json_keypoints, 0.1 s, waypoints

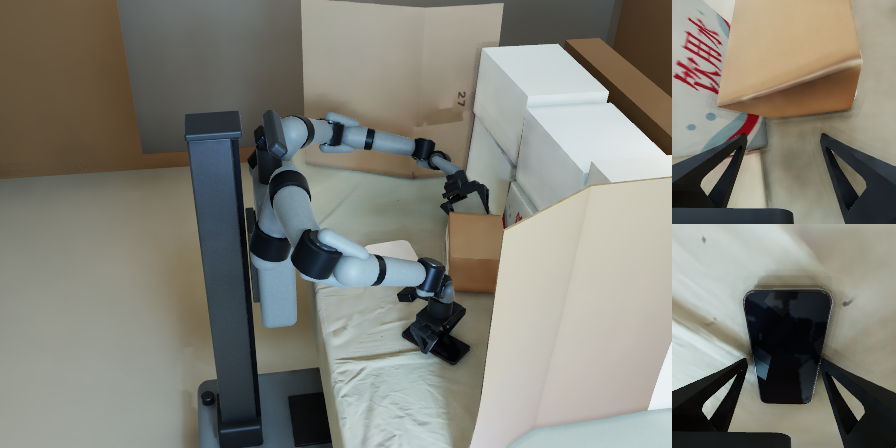R 383 -293 15, -2 0 -100, 77 64 -1, 89. L 600 122 67, 22 -72 -66, -83 22 -52, 89. Base. Camera -59 -1545 1242, 13 81 -56, 99 -16 0
{"right": {"points": [385.2, -293.2, 135.1, 340.9, -328.1, 15.9, 424.9, -258.0, 14.4]}, "left": {"points": [573.7, 209.2, 146.0, 554.4, 134.3, 39.2, 644.9, 110.3, 95.6]}, "base": [0.0, 0.0, 0.000]}

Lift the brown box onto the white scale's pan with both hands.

{"right": {"points": [396.9, -289.5, 162.3, 346.4, -310.9, 42.4, 436.4, -249.2, 43.2]}, "left": {"points": [573.6, 208.1, 146.5, 554.4, 133.9, 39.2, 644.6, 109.3, 95.7]}}
